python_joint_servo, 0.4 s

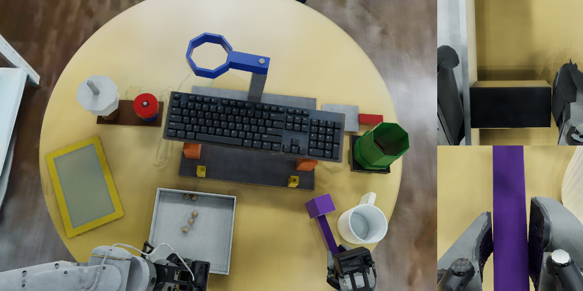R joints -116 -14 59 -123 -38 24 -8, 284 -245 59, 75 34 -57, 41 -91 0, 22. L joints 64 -33 -14 -120 68 -17 -30, 169 83 22, 3 -58 -81, -100 -4 -1, 53. Camera 221 22 918, 31 5 -95, 16 -99 0
right.servo_j([-2.023, -0.249, 1.029, -2.140, -0.667, 0.428, -0.142])
right.gripper.move(0.022)
left.servo_j([1.120, -0.571, -0.236, -2.087, 1.181, -0.299, -0.523])
left.gripper.move(0.053)

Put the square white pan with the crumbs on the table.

right.gripper.move(0.000)
left.gripper.move(0.071)
